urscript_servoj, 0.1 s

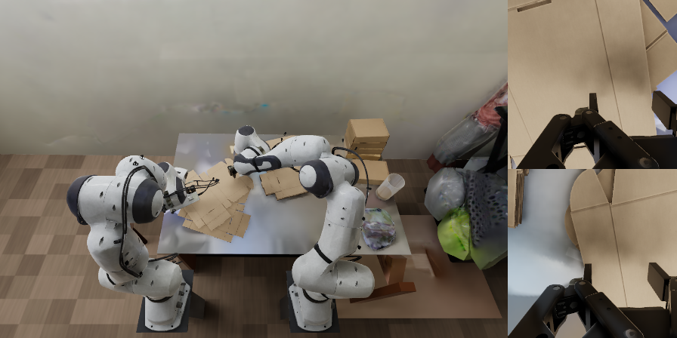R joints -8 47 39 -103 -32 137 15, 559 17 30, -7 11 -99, -48 87 13, 61. L joints -8 9 1 -157 -26 168 -11, 400 276 33, 5 -9 -99, -47 88 -10, 60. Camera -142 -31 1247, 52 -2 -86, 0 -100 2
servoj([-0.1454, 0.8184, 0.6865, -1.7985, -0.5505, 2.3913, 0.2616]) # right
rq_move(79) # right
servoj([-0.1357, 0.1533, 0.0216, -2.7372, -0.4617, 2.9343, -0.1886]) # left
rq_move(81) # left

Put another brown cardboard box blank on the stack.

servoj([-0.1570, 0.6841, 0.6601, -1.9992, -0.5215, 2.5213, 0.5007]) # right
rq_move(81) # right
servoj([-0.0903, 0.2096, 0.0327, -2.6046, -0.3684, 2.8320, -0.0152]) # left
